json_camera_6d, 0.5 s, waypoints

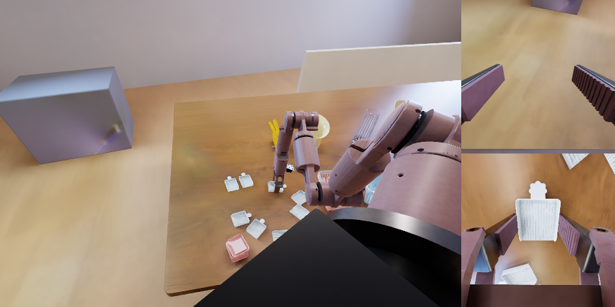R 194 138 941, 1 76 66, -6 65 -75, 50. L -694 445 589, -44 10 89, 81 -38 44, 81. Base. Head -37 41. Camera 753, 0 -75 -66
{"right": {"position": [0.194, 0.138, 0.941], "rotation": [0.998, 0.029, -0.052, -0.058, 0.655, -0.754], "gripper": 0.050}, "left": {"position": [-0.694, 0.445, 0.589], "rotation": [-0.385, -0.919, -0.081, 0.812, -0.379, 0.444], "gripper": 0.081}, "base": [0.000, 0.000, 0.000], "head": [-0.648, 0.720]}

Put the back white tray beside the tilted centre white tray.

{"right": {"position": [0.195, 0.129, 0.937], "rotation": [1.000, 0.006, -0.029, -0.026, 0.660, -0.751], "gripper": 0.044}, "left": {"position": [-0.694, 0.445, 0.589], "rotation": [-0.385, -0.919, -0.081, 0.812, -0.379, 0.444], "gripper": 0.081}, "base": [0.000, 0.000, 0.000], "head": [-0.646, 0.720]}
